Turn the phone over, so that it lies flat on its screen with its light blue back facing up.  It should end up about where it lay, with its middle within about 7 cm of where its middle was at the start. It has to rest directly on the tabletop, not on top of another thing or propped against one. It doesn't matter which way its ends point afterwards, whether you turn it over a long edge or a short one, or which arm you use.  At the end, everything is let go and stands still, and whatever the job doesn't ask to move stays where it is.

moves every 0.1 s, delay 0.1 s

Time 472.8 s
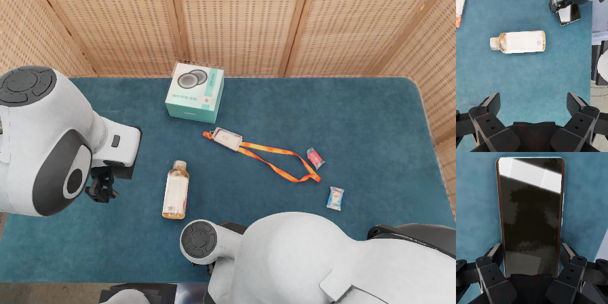C568 R486727260500600500524500403072e536569234 L441655296498600498489498401085e428568180

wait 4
R501489500 L510508502499500492500
R501478500 L520516504498500484500
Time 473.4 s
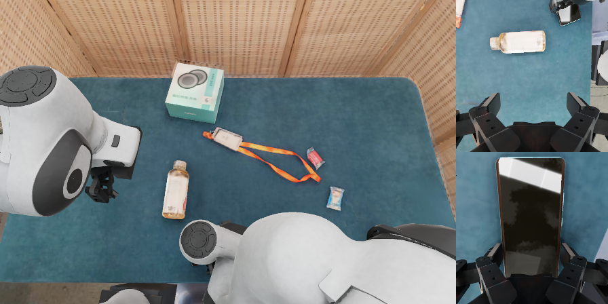C568 R486727260500600500524500403072e536569234 L441655296499600498489498401085e428568181

R501463501500501505490 L526522506498500478500
R504449504501502510490 L528527506497500476500
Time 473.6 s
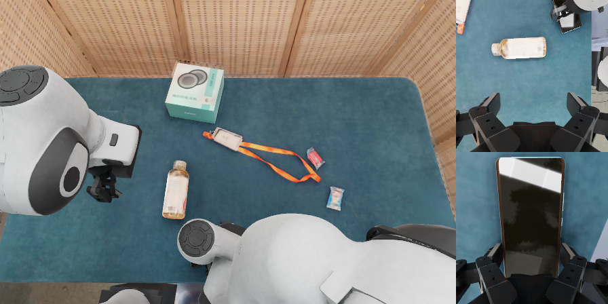C568 R484725259499600496524497403072e537568232 L444656297509600498489499401085e427567182

R510447507503502511490e512474405 L525527505497500479500
R519442508505502513490e513477389 L525526505497501480500
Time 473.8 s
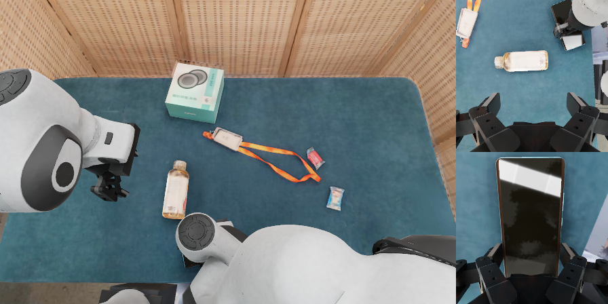C568 R481719260491599494523496403072e539565225 L448660298522597496489499401085e425566185

R523438507505503515490e518481380 L526523505497501480500
R522437506506503517490e522487383 L525521504498501482500
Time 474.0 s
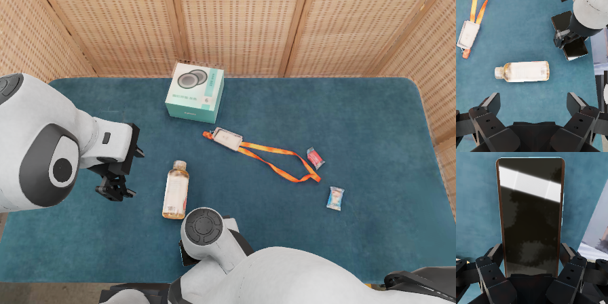C568 R483714261486599493522496402072e540563216 L452662298532595495489498401085e423565188

R518432508506504521490e530492384 L526521504498500480500
R515428509506504524490e537498389 L527522504498500479500
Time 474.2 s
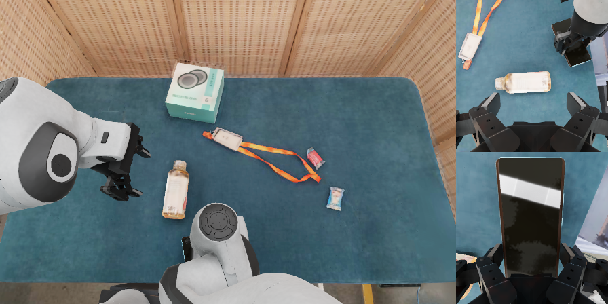C568 R484709261480598493520497402072e542561208 L454663299539592494489499401085e422565190

R513438509506504520490 L523520503498500482500
R515444510505505519490 L524521504497500480500
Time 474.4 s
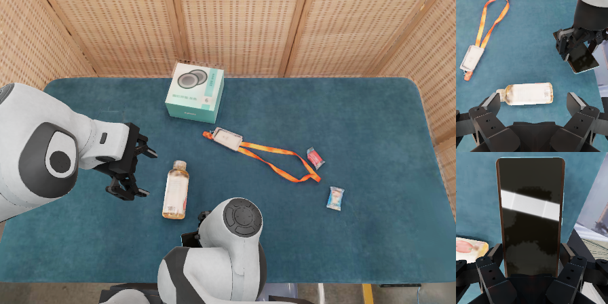C568 R484699263468594494519500402072e546561196 L458665299548587494489499401085e420564193

R516450510504505521490 L527521504497500478500
R514465506503504516490 L521518504498500483500
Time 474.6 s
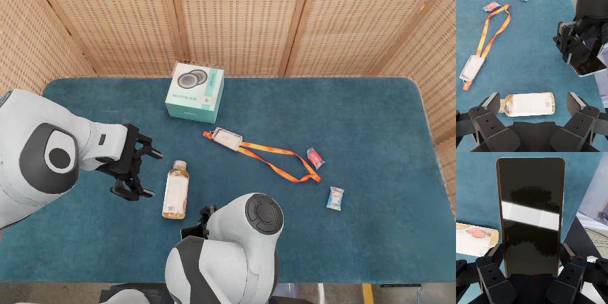C568 R485690265457590495516503401072e551561187 L462667300560580492488499401085e419563198

R515466509503504518490 L521519503498500483500
R514465511502505520490 L524519503498500480500
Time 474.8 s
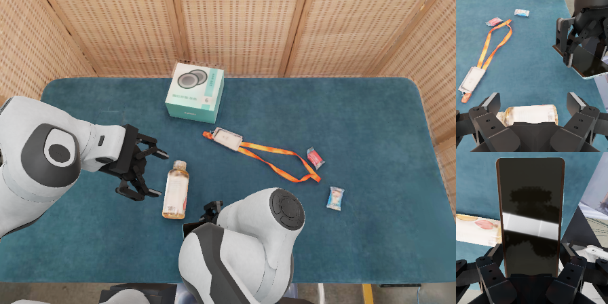C568 R486687267452588496515503401072e553562185 L464669300565576492488499401085e418562201

R514463515502506524490 L528518503497500476500
R515461519502507526490 L529519501496500474500
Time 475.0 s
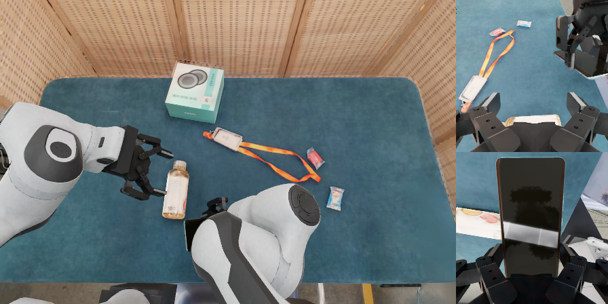C568 R488682269441580496512503401072e556562183 L469670301576564492489501401085e418561207

R516463521502507527490 L528519500495501474500
R517465522502507527490 L528517502496501474500
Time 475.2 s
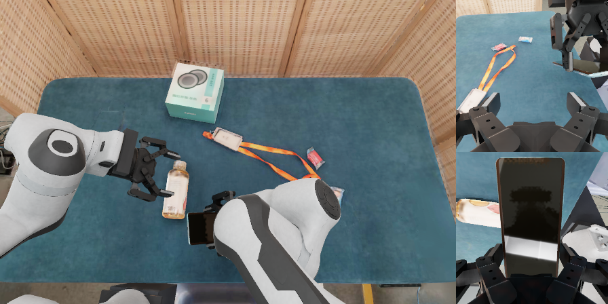C568 R490677273431572496509504400072e558562183 L474672300585553491490500401085e419561214

R516469524502507528490 L527514504496501474500
R515471527502508528490 L526513506496501474500
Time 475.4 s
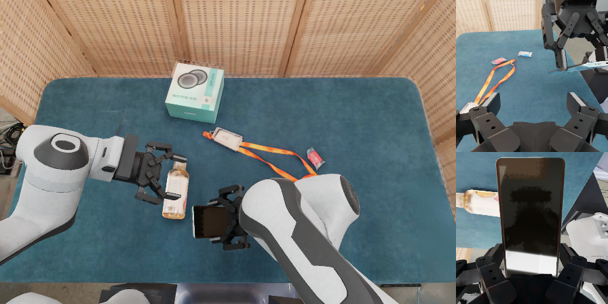C568 R492672275422562498506504400072e559562184 L478673299591539491490500401085e422561223

R514476530501508528490 L525512507496501474500
R514481533501507527490 L525513507497501475500
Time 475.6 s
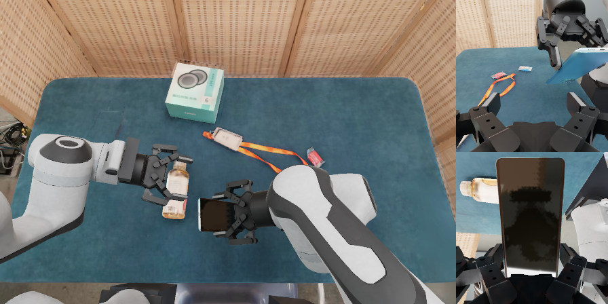C568 R494669278416554500503505400072e560562186 L481672299595529490490500401085e425561230

R514487537500507527490 L525513507497501475500
R514491541500507527490 L525513506497501475500
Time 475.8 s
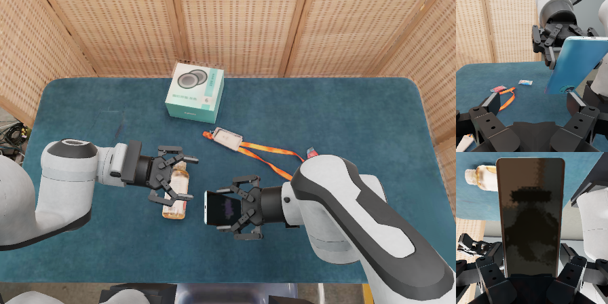C568 R496666281409542502500504400072e560561191 L485673299598515490490500401085e431563240

R514495541500507525490 L524512505498501483500
R512497539500506523490 L523512504499501490500
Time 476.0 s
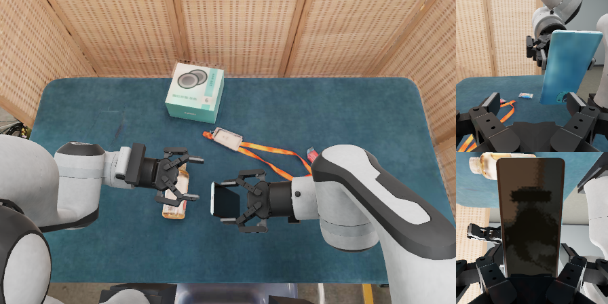C568 R498665286404527504497502400072e560560202 L489674299599503490490500401085e437568250

R510499534500506519490 L521509503500501496500
R506498526501505514490 L515502503
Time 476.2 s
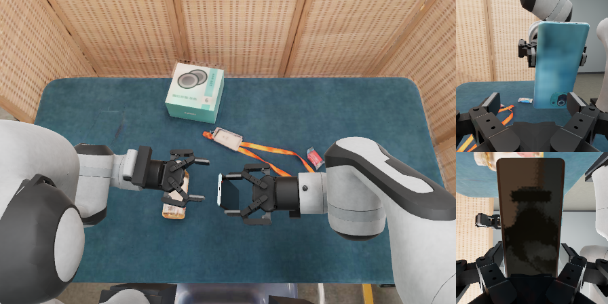C568 R500665290402519505495500400072e559560211 L491676299599501489489499401085e439569253

R504497522502505511490 L512498502
R503494519502504511490 L510498502
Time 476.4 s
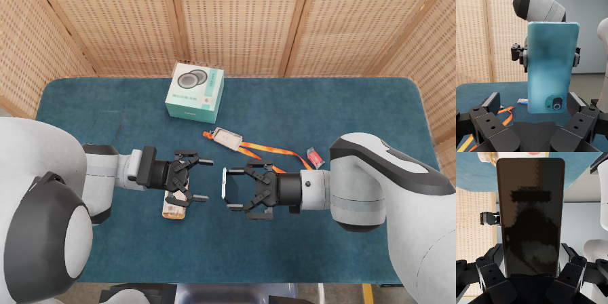C568 R501666292401516505494499400072e559561215 L492676299599501489489500401085e440569254

R504492518503505511490 L510499502
R505492518503505511490 L511499501
